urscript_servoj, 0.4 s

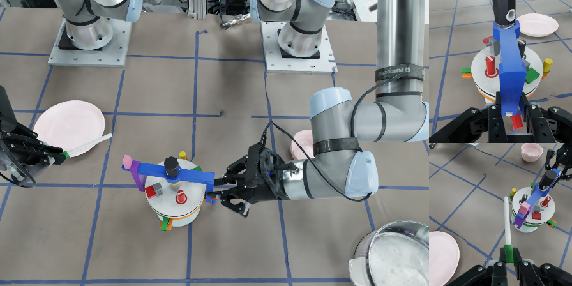R joints 79 -64 65 -68 -65 220, 611 -246 287, -29 49 -82, 85 53 2, 13. L joints -88 -122 -91 -73 38 -250, 618 52 152, -13 -79 -60, -99 17 -1, 26. Camera 876 14 801, -50 5 -86, 1 100 5
servoj([1.3737, -1.1097, 1.1401, -1.1867, -1.1417, 3.8403]) # right
rq_move(216) # right
servoj([-1.5383, -2.1269, -1.5839, -1.2713, 0.6697, -4.3582]) # left
rq_move(178) # left

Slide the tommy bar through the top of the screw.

servoj([1.3889, -1.1063, 1.1082, -1.1690, -1.1227, 3.8808]) # right
rq_move(255) # right
rq_move(254) # left
